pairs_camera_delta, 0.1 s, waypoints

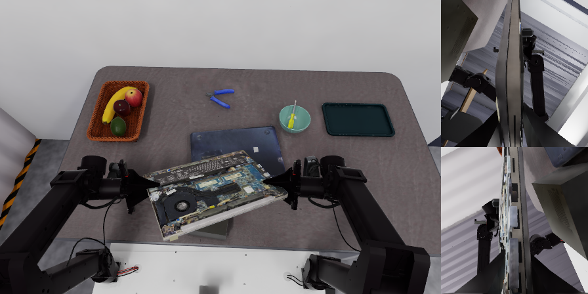R 131 105 697, -97 -4 24, 10 84 54, 17. L -176 111 679, 100 -2 9, 3 -85 -53, 15. Camera 849, -1 -49 -87

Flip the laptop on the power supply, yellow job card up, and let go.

R: position x=-3 y=-23 z=-59 rotation rx=-19.0 ry=-6.5 rz=+7.4 grip=-17 | L: position x=+0 y=-39 z=-34 rotation rx=-17.0 ry=+1.7 rz=-1.3 grip=-15
